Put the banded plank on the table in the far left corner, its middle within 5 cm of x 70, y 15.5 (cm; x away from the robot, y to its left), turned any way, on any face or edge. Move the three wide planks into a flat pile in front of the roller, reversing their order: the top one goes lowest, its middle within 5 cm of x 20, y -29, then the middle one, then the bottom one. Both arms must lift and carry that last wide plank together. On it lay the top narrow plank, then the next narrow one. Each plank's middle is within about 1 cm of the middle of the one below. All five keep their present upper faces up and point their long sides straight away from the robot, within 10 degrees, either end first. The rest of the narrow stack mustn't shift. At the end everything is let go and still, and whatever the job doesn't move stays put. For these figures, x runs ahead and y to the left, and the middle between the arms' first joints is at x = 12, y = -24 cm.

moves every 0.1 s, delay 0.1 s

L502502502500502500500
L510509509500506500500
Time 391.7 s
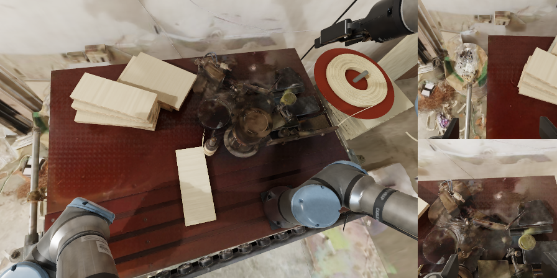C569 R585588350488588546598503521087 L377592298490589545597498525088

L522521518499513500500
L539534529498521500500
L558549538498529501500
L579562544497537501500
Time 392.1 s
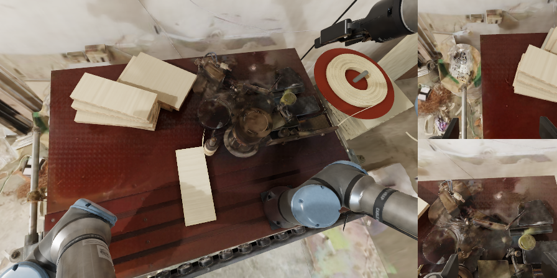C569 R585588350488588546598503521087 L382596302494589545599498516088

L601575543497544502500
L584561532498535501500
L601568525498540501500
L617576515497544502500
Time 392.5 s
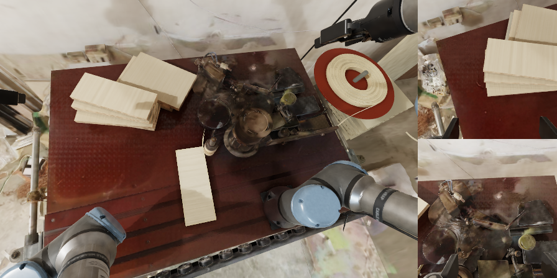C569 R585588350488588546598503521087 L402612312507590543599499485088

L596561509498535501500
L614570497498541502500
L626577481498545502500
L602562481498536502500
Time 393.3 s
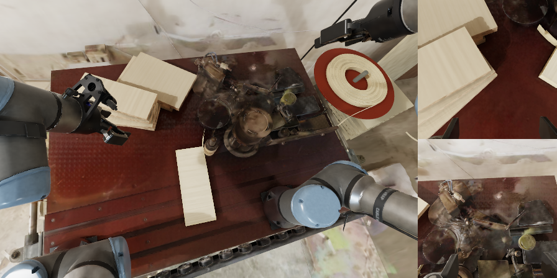C569 R586588350488588546598503521087 L453644309529592527569500428088

L579551447499531501500
L580553435499533502500
L573552429499533502500
L568550425499533501500
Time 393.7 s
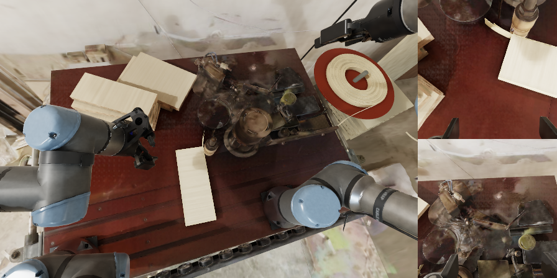C569 R586588350488588546598503521087 L474657296534592518546500411088

L558544429500529501500
L542533443500523501500
L527522461500515501500
L515512477500509500500
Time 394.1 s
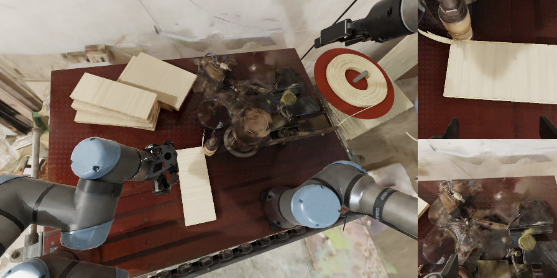C569 R586588350488588546598503521087 L489668280536593509524500403088

L508506488500505500500
L503503494
L502501497
hold
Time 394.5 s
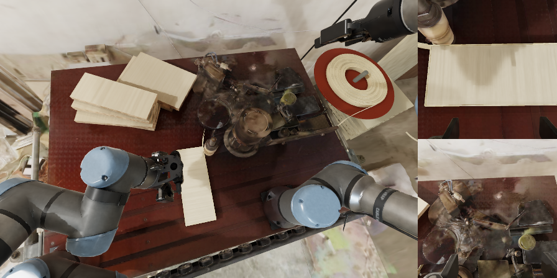C569 R586588350488588546598503521087 L491670276536593506518500402088

hold
hold
R497502500500499500500
R489508498499496499500
R475517495498492497500
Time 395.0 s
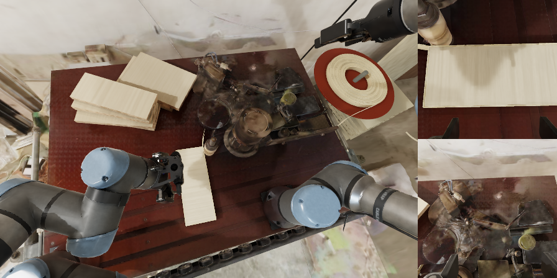C569 R585588350488588546598503521087 L492670275536593506517500402088

R459529491497486496500
R444541485496481494500
R430552477495475492500
R419562468494470490500
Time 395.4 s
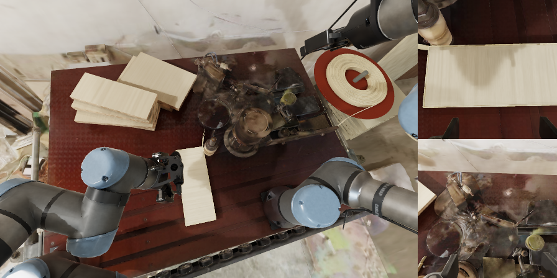C569 R577595348486590542595500531087 L492670275536593506517500402088

R412570457494465487500
R409577445495461486500
R430561454497469488500
R433564446498467488500
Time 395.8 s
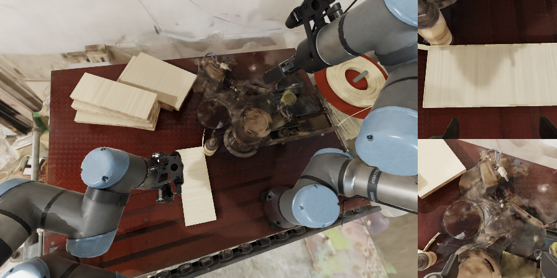C569 R556611339484593534583494556087 L492670275536593506517500402088

R436567438499465487500
R436575427500461485500
R439580417501457483500
R456563434501466487500
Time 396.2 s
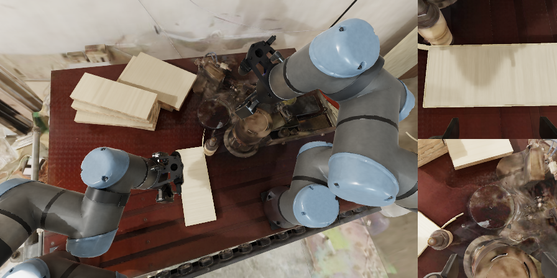C569 R540627324486595528562487577087 L492670275536593506517500402088

R463562432502466487500
R471562432503465487500
R476564429505463487500
R481565428506462487500
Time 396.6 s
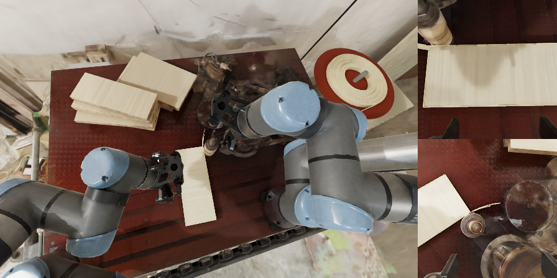C569 R530643307489596525534480592087 L492670275536593506517500402088

R487561433507463488500
R492555441507466489500
R496547451506471491500
R499537461506476493500
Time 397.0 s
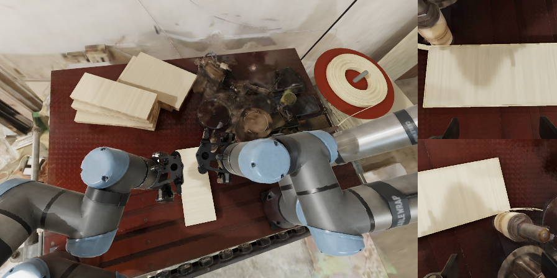C569 R526658290491596527502473596087 L492670275536593506517500402088

R500527473504483495500
R500517483503489497500
R500509490502494498500
R500505495501497499500
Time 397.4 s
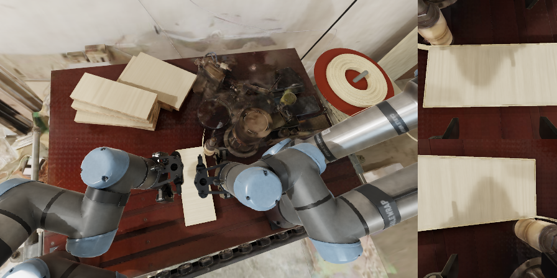C569 R526665283491595529485470594087 L492670275536593506517500402088

R500502498
hold
hold
hold
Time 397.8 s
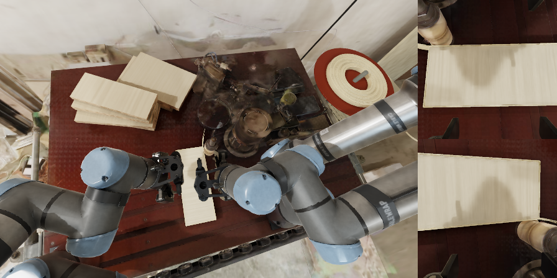C569 R526666282491595530483469594087 L492670275536593506517500402088

R500506500500500500460 L500506500
R500512500500500500460 L500512501
R499518500500500500460 L500518501
R499521500 L500523500
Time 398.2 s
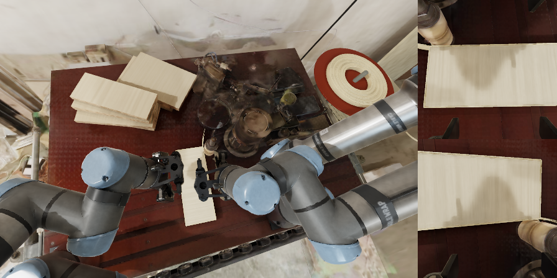C569 R526667282491595530483469594083 L492671276536593507517500402088

R499523500500500500460 L500525499
R499524500500500500460 L500526499
R499524500500500500460 L500526499
R499524500500500501460 L500526499
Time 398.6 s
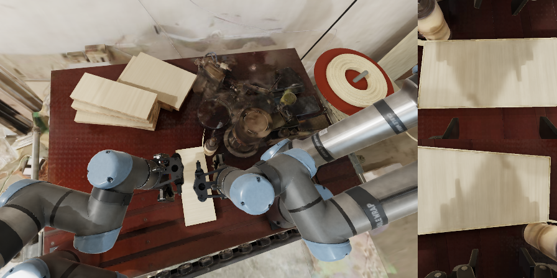C569 R526673282492595530483469594045 L492677276536593507517500402088

R500524500500500501460 L500526499
R500524499500500501468 L501526499
R500524499499500500483 L501525499
R499524499499500500492 L501525499
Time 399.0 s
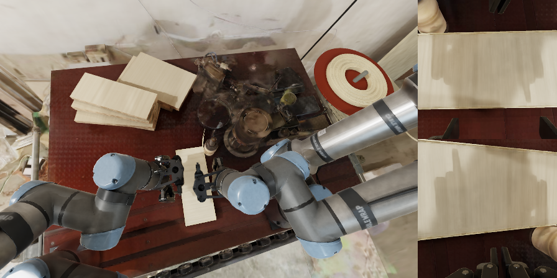C569 R526679282491595530483469593007 L492683276536593507517500402088

R499524499499500500495 L501525499
R499523500 L500524499
R499518500 L500519499
R499516500 L500517499
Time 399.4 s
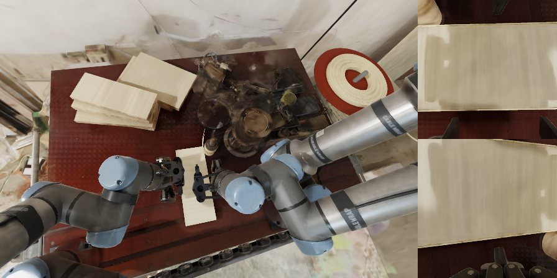C569 R526685282491595530483469594000 L492688276536593507517500402088

R498514500 L501515499
R496510499 L503511499
R494506499 L505508499
R492502498 L506504500
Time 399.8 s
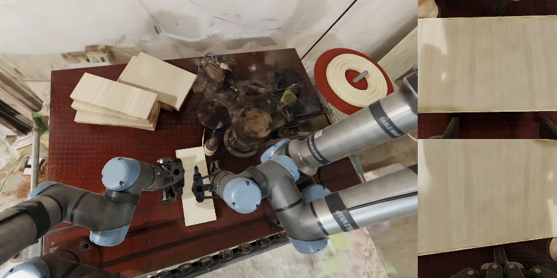C569 R525688282491595530483469594000 L492692276536593507517500402088

R491499497500500502500 L507501500
R491497497 L506499501
R493495497 L504497501
R495494498 L503496501
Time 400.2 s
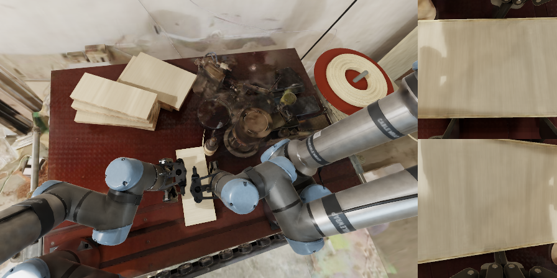C569 R524689281491595530483469594000 L494692276536593506518500402088

R493488497 L500491499
R491483496 L498485498
R489479496 L495481498
R488478495 L494480497
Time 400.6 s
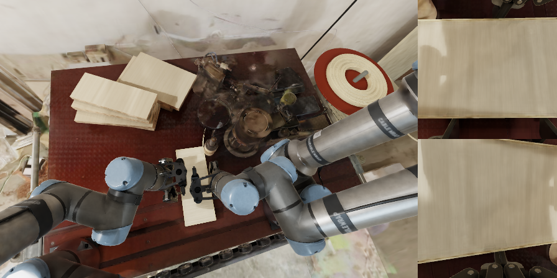C569 R524687281491595530483469593000 L493691276536593506518500402088

R489482496 L496484498
R491487497 L498489499
R493491498 L500493500
R494494498 L501496500
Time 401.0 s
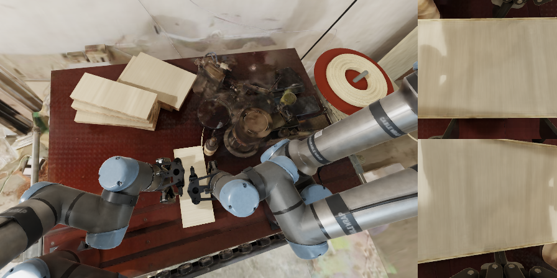C569 R522683280491595530483469593000 L492687275536593506518500402088

R495495499 L502497501
R495496499 L502498501
R495496499 L502498501
R495496499 L502498501
R496496499 L502498500
R496497498 L502498500
R496497498 L502498500
R496497498 L502498500
R496497499 L502498500
R496497499 L502499501
R496497499 L502499501
R491493500 L498495501
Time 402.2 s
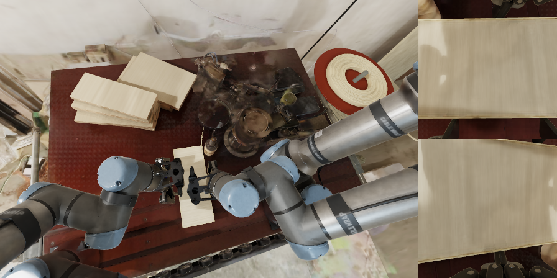C569 R522683280491595530483469593000 L492687275536593506518500402088

R487489500 L493491502
R482485501 L489487502
R480483501 L486485502
R478482502 L485484503
R477481502 L484483503
